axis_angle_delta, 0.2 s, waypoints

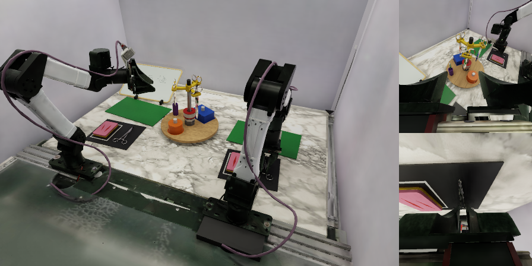R 235 -346 26, -20 -2 -98, 4 -100 1, 17. L 331 157 224, 58 -81 -7, -80 -59 9, 87. Camera -473 -370 673, 75 29 -59, 37 -93 0

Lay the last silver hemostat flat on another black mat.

right position: -0.3 -0.5 0.3; rotation: -0.01 -0.84 0.54 1.9; gripper: 0.0
left rotation: -0.97 0.20 -0.11 0.1; gripper: 8.7
